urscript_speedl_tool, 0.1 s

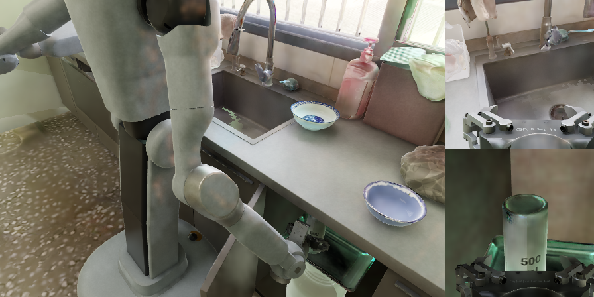R 318 856 682, 52 49 70, 81 0 -59, 101. L -210 458 1232, 75 56 35, 41 2 -91, 102. Camera 596, 0 59 81, 100 0 0

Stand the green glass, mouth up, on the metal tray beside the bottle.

speedl(in_tool([-0.002, -0.001, -0.063, 0.00, 0.00, 0.00]), a=5) # right
rq_move(1) # right
speedl(in_tool([0.000, 0.000, 0.000, 0.00, 0.00, 0.00]), a=5) # left
rq_move(0) # left
